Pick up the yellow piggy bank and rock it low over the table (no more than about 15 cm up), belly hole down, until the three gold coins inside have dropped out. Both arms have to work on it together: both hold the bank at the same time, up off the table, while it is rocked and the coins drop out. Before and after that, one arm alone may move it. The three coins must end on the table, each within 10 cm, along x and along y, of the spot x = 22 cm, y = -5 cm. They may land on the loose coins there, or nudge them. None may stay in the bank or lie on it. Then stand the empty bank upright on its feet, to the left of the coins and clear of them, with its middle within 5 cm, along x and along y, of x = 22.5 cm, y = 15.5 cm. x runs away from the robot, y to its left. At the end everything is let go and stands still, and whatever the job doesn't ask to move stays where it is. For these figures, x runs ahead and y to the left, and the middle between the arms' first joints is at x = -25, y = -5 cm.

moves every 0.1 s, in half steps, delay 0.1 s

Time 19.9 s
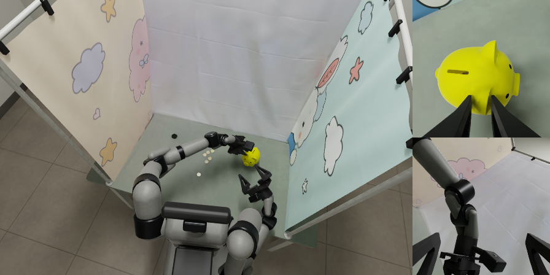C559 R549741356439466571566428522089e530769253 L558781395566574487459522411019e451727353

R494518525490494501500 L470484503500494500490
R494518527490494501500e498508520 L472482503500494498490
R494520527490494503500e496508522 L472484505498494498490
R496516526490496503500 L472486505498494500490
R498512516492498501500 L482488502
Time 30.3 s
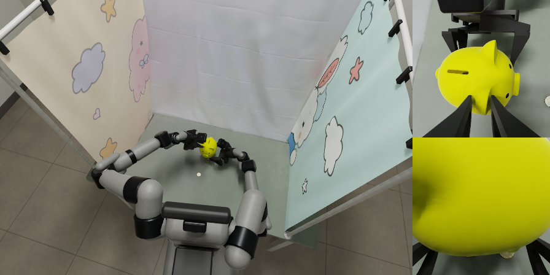C559 R513797405415545527530500595088e561767300 L501775403567574507486522403019e409713336

R500500500498500500493
R500500500498500500493
R500498500500500500493
R500500500500500500493
R500502500498500500493
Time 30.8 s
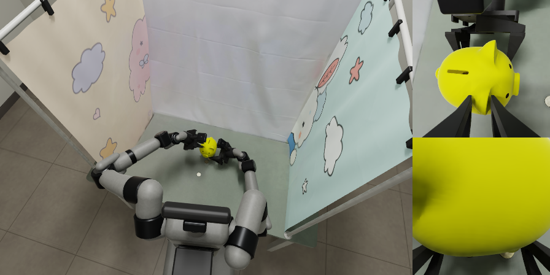C559 R512797405415545527530500595074e561767300 L501775403567574507486522403019e409713336

R500500500500500500493
R500498500500500500493
R500500500500500500495
R500502498500500500495
R500500498500500500506
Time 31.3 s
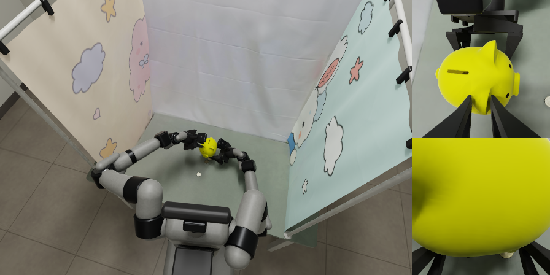C559 R513797405415545527530500595072e561767300 L501775403567574507486522403019e409713336

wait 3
R500500504508500497490 L500504498508500497490
R503498508518500494490 L499506494518500494490
R503500512529498491490 L501510490528500493490
R503502512533498491490 L499514488533500491490
R501498512537498490490 L497518488535500491490
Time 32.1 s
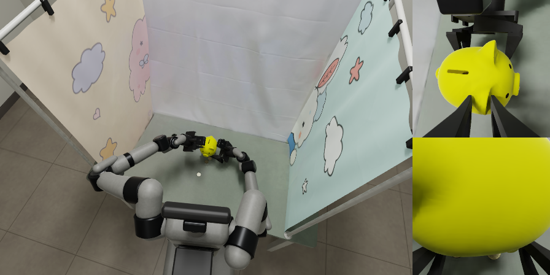C559 R514796408417544536530481593072e560767299 L501775402571568520487540409019e406713333

R501500510535498489490 L499516486535500491490
R501500506529498491490 L497514490529498491490
R498498504524498494490 L499512492523500492490
R496500496504498500490 L500506496504500500490
R495504490486498505490 L500500502486500505490
